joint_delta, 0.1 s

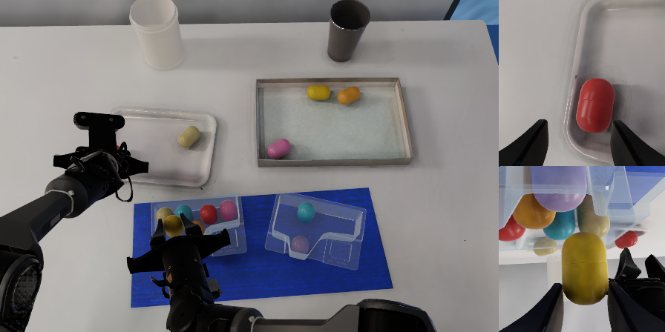R joints 82 118 -75 -78 47 -60, 241 141 113, 79 30 -53, -31 95 8, 31. L joints -12 101 -50 57 25 -59, 393 296 65, 52 27 -81, 4 -96 -29, 45. Camera 9 1 855, 42 1 -91, 0 -100 -1

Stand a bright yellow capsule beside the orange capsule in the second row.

R510512486480523470495 L504499493487498505501
